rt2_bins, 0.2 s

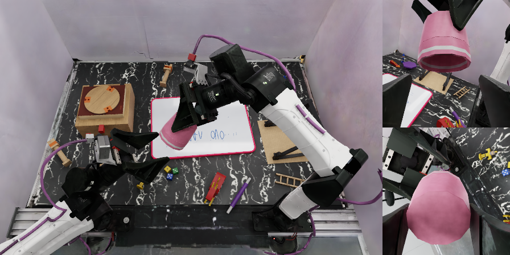R 176 31 362, -3 84 -54, 54 -45 -72, 73. L 133 96 321, 46 -78 43, -89 -38 26, 91. Camera -168 12 930, 51 -1 -86, 0 -100 1

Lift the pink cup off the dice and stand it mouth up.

0 128 128 129 128 127 127 165 133 118 128 130 130 127 0
